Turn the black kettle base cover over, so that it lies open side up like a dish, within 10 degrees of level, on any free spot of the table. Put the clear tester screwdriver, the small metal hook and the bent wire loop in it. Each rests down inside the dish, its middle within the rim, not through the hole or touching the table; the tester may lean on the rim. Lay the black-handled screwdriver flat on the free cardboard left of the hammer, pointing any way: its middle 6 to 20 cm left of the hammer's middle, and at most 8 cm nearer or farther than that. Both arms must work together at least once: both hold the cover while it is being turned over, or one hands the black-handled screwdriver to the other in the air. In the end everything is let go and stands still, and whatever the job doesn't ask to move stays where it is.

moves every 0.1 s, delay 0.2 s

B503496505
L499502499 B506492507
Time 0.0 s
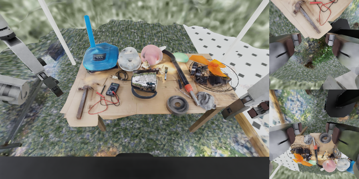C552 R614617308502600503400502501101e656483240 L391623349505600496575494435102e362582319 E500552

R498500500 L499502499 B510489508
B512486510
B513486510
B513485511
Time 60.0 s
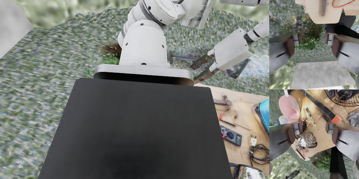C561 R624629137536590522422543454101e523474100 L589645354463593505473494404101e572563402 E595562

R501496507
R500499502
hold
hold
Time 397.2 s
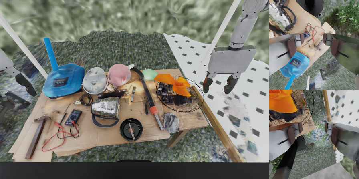C550 R623638361521598494594479475101e642509300 L363618329516598487431501428083e326562287 E500550

B497518518
B497519518
B497519517
B496519517
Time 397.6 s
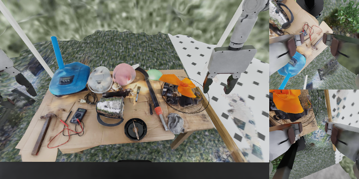C550 R622638364521598494595479475101e641509303 L362617331516598487431501427083e325562289 E500550

B496519518
B496519518
B496519518
B497519518
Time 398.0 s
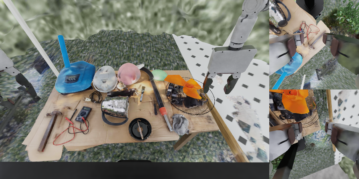C550 R625639367521598494594479475101e643510306 L364618336516598486431501428083e327563294 E500550

B497518518
B497518518
B496518518
B496519518
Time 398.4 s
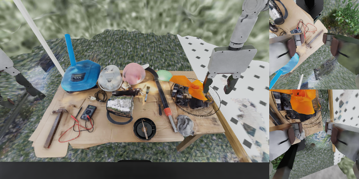C550 R623635363521598494594479475101e642506301 L363614330516598487431501428083e326559288 E500550

B497519518
B497519518
B497519518
B497519518
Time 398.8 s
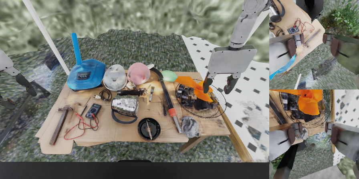C550 R622637365521598494594479475101e640508303 L361617333516598486431501428083e324561291 E500550

B497519518
B497519518
B497519518
B497520518
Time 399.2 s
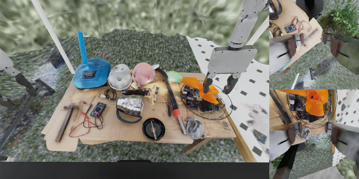C551 R622637359520598494594479473101e639508297 L361617332515598486430501429083e323561290 E500550

B497520518
B497520518
B497519517
B497519518
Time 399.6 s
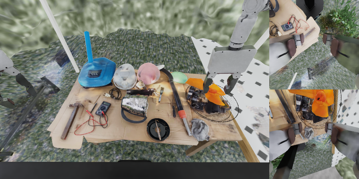C551 R621644361521598495595479477101e641515300 L361623324516598487432501426083e325568281 E500550

B497519518
B498519518
B498519518
B498519518
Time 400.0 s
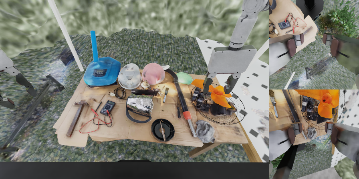C550 R623638362520598494594479474101e641509301 L363618334515598486430501428083e325562292 E500550

B497519517
B497519518
B497519518
B497520518
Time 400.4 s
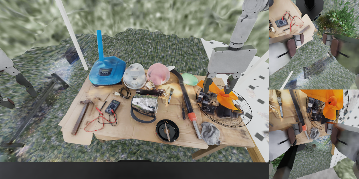C550 R621638363521598494595479475101e640509301 L361618330516598487431501427083e324562288 E500550

B497520518
B497520518
B497519518
B497519518
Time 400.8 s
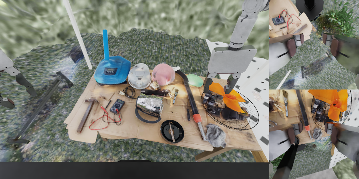C550 R623638363521598494595479476101e642509302 L363617330516598487431501427083e327562288 E500550

B497519518
B497519518
B498519517
B498519518
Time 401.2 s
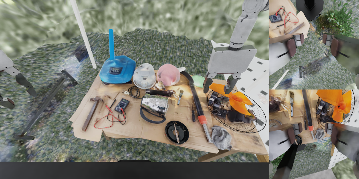C550 R622639364521598494595479476101e640510302 L362619330516598487431501427083e325563288 E500550

B498515513
B498510509
B499505505
hold
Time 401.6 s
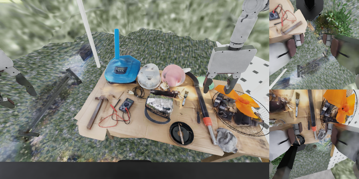C550 R621641362521598494595479475101e640512300 L361620329516598487431501427083e325565287 E500550

hold
hold
hold
R500507500e500507500 L500507500e501506501
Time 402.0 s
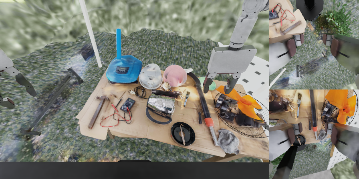C550 R625638363521598494594479475101e644510302 L365617331516598487431501428083e328563289 E500550

R500513500e500514500 L500514500e501513501
R500516499e499518499 L500516500e501516501
R500518500e498520499 L500518501e501517501
R499517500e497520498 L501517499e500516500
R500518500e497522498 L500519499e500518500
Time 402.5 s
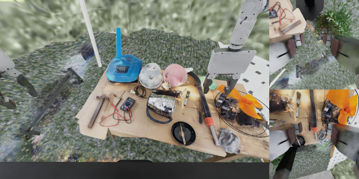C549 R625640366521598494594478475101e643510305 L364619335516598486431501428083e327564293 E500550

R500518500e498520498 L500518501e500518501
R500518500e499519499 L499518500e501517501
R500517500e498519498 L500517499e500516500
R500518501e497521498 L500518500e500517501
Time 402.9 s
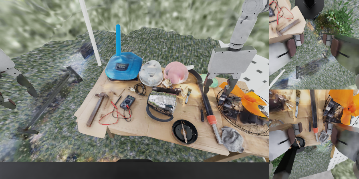C550 R626639363521598494595478476101e645510302 L365619329516598486432501427083e329563287 E500550

R501518500e499520499 L500518500e501518501
R500517500e498520497 L500517500e500517501
R500518500e497521498 L500518501e500517501
R500518500e498520499 L500518500e500517500
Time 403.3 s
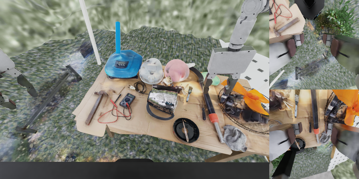C550 R623636364521598494594478474101e641506303 L362615334515598486430501428083e325560292 E500550

R500518500e499519500 L500518500e500517500
R499517500e498519498 L500517500e500517501
R500518500e498520498 L500518500e500518501
R501518500e499519499 L500518500e500518500
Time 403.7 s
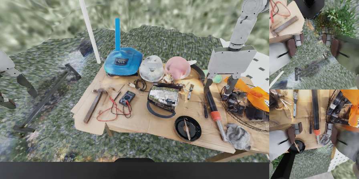C550 R627640364521598494594478474101e645511303 L366620334515598486430501428083e329565293 E500550

R500516500e498519498 L500517500e500517500
R500518501e498521498 L500519500e500518500
R500512500e498514499 L500512500e500512500
R500505499e497508498 L500505499e500505501
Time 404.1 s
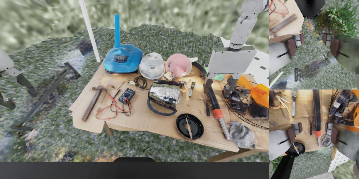C550 R626637364521598494594478474101e644508303 L365617334515598486430501428083e328561293 E500550

R500504501e498505499 L499504501e500504500
R500503501e499504500 L500503500e500502500
R500503500e499504500 L500503500e500502500
R500502500e499504499 L500503500e500503501
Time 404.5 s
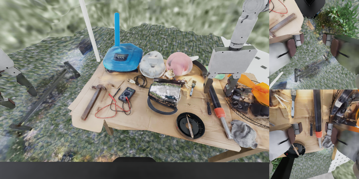C549 R623637364521598494595478476101e641508303 L362616330516598486431501427083e326561288 E500550

R500503500e498505499 L500503500e500503501
R500503500e498505498 L500503500e500503500
R500503500e498505498 L500503500e500502500
R500503500e498506498 L500503500e500503500
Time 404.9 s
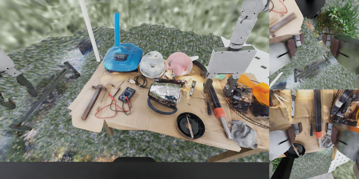C549 R623638364521598494595478476101e641509303 L362617330516598486432501427083e326562288 E500550

R500503500e497506498 L500503500e500503501
R500503500e497506497 L500503500e500503500
R500503499e497507497 L500503499e500503500
R501505500e499506499 L500504500e500504500
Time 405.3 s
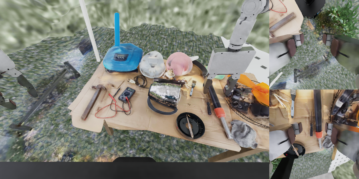C549 R623639364521598494595478476101e642510303 L362619330516598486431501427083e326563288 E500550

R500503500e499504500 L500503500e500502500
R500503500e498504499 L500503500e500502500
R500503500e498505499 L500503500e500503501
R500503500e498505499 L500503500e500503501
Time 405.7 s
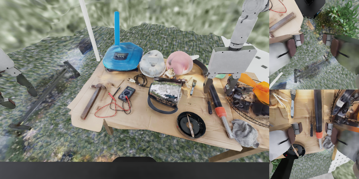C550 R627639362521598494594478475101e645510301 L366618331516598486431501428083e329563289 E500550

R499503500e497506498 L500503500e500503501
R500503500e497506498 L500504500e500503500
R500502500e497505498 L500502500e500501500
Re497505497 Le500500500
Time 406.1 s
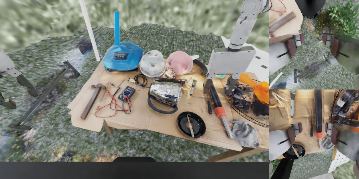C550 R627640362521598494594478475101e645510301 L366619331516598486431501428083e329564289 E500550

Re497505497 Le500500501
Re497504497 Le500501501
Re497504497 Le500500501
Re497504497
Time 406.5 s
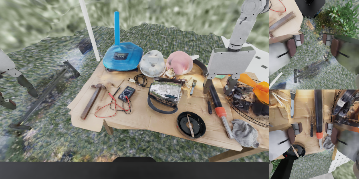C550 R627640362521598494594478475101e643511302 L366619331516598486431501428083e329564289 E500550

Re497504497
Re497504497
Re497504497
R505502500499501497500
R510504502498501493500
R517507503496501487500
R523509504494502482500
R519511504495502484500
R515513503496501488500
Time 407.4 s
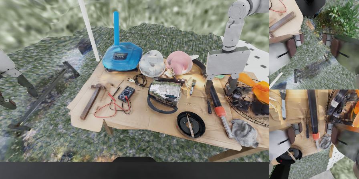C550 R633642363534593489590464474101e636513307 L366619331516598486431501428083e329564289 E500550

R509515501498500494500
R504517499
R502514498
R502512499
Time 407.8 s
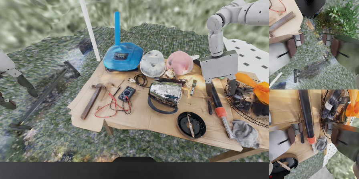C550 R639647364548587485583450475101e624520315 L366619331516598486431501428083e329564289 E500550

R502506500
R501502499
hold
hold
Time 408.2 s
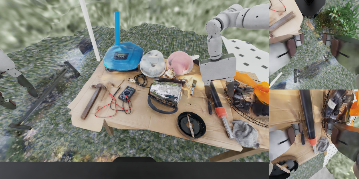C550 R639650363547587485583450475101e624522316 L366619331516598486431501428083e329564289 E500550

hold
R500504500
R501507499
R502508499
R502509499
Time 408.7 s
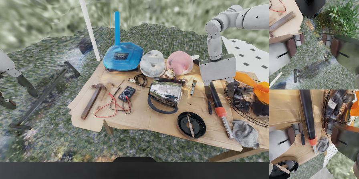C550 R639652363547587485583450474101e624522316 L366619331516598486431501428083e329564289 E500550

R502510498
R502510498
R501506495
R499503493
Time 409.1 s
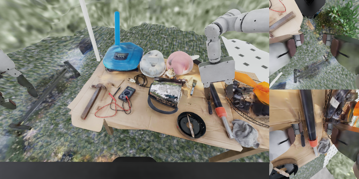C550 R640656363547587485583450474101e625523316 L366619331516598486431501428083e329564289 E500550

R498501492
R497501490
R496500488
R495500486
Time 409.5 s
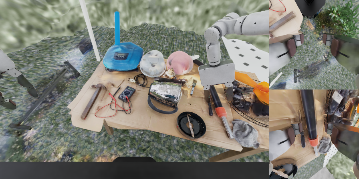C550 R640657359548587484583450475101e626523316 L366619331516598486431501428083e329564289 E500550

R495501485
R496500485
R496500485
R495500485
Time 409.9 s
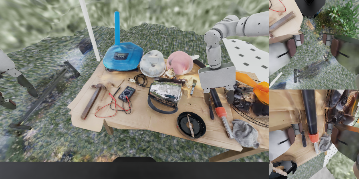C550 R638657353548586484583450475101e628520314 L366619331516598486431501428083e329564289 E500550

R495500485500501500500
R495500486
R495500486
R495501485
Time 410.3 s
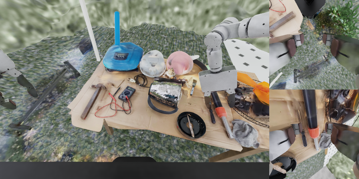C550 R636657347548586484582450474101e629518312 L366619331516598486431501428083e329564289 E500550

R495501485
R495500485e497492496
R496500487e496492496
R497500490
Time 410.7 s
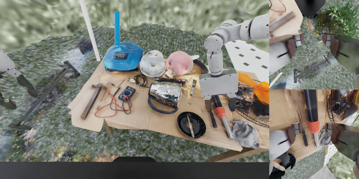C550 R634657340548586484582450474101e630515311 L366619331516598486431501428083e329564289 E500550

R498500494
hold
hold
hold
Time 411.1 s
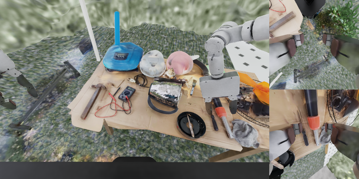C550 R633656337548586484582449474101e629513310 L366619331516598486431501428083e329564289 E500550

R498498501
R497496502
R496491502
R495487501
R495483499500500501500
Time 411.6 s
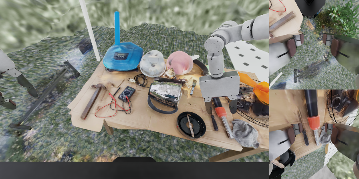C550 R632655337548586484582449473101e629512309 L366619331516598486431501428083e329564289 E500550

R494481497500500503500
R492488494502499509485
R491496491504497514485
R492500488504496516483
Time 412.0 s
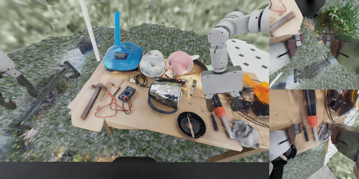C550 R629648336544588485584453474094e632508305 L366619331516598486431501428083e329564289 E500550

R491502486504496518484
R491503486505497519483
R492503486505497519484
R493506488504497515490e543511456
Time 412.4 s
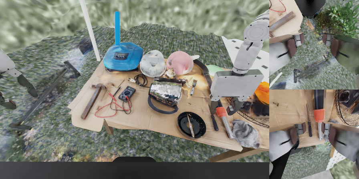C550 R625649331521597492595477477063e654506289 L366619331516598486431501428083e329564289 E500550

R495508490504498511490e531511465
R498512494502499506500
R500516498
R500515499
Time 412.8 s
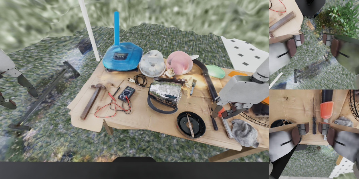C550 R622652326500600499598499480046e672510273 L366619331516598486431501428083e329564289 E500550

R500513499
R500507499
R500502499
hold
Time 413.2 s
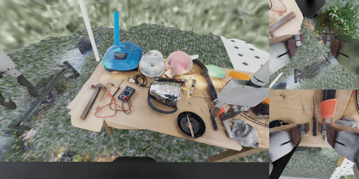C550 R622656327500600499598500481046e673512274 L366619331516598486431501428083e329564289 E500550

hold
R501504500500500500490
R501508501500500500490
R501510501
R501510500
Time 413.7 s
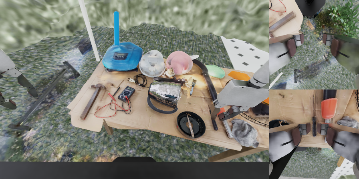C550 R622657327500600499598500481036e673512274 L366619331516598486431501428083e329564289 E500550

R500510499
R500509500
R500509500
R500509499
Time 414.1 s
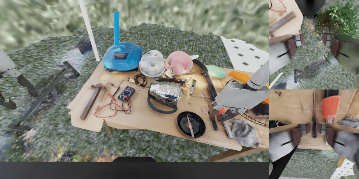C550 R622662327500600499598500481037e673513276 L366619331516598486431501428083e329564289 E500550

R500508499
R500507500
R500506500
R500504500
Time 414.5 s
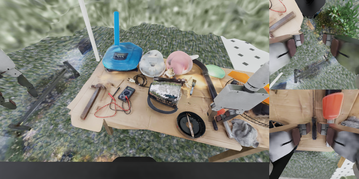C550 R622665327500600499598500481037e673514277 L366619331516598486431501428083e329564289 E500550

R500503500
R500503500
R500502499e497496500
Re497496500
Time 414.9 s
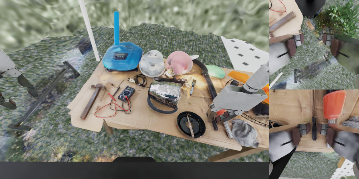C550 R622666327500600499598500481037e672515278 L366619331516598486431501428083e329564289 E500550

R500500500500500500500
R500500500
hold
hold
